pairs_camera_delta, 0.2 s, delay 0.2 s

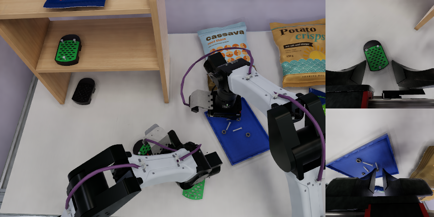R 230 20 906, 7 45 89, 5 -89 44, 20. L -18 143 856, -51 -31 80, 77 -59 25, 82. Camera 852, -8 -46 -88

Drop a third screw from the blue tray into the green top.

R: position x=-1 y=+10 z=+7 rotation rx=-1.7 ry=+0.4 rz=-0.6 grip=-20 | L: position x=-1 y=+7 z=+8 rotation rx=-1.9 ry=+0.6 rz=-2.0
